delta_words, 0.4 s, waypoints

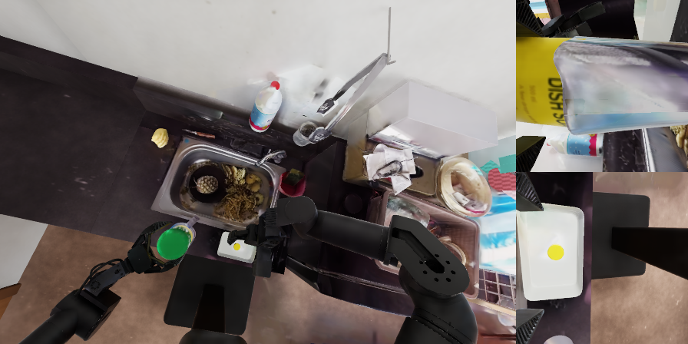R 75 778 -89, -29 91 -31, -94 -21 25, 103. L -134 713 -39, 85 2 53, -53 -1 85, 103. Camera 900, 17 95 25, 99 -17 0

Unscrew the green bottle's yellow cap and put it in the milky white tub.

R right 0 cw 1 close 1 L left 7 up 7 near 4 tipaway 0
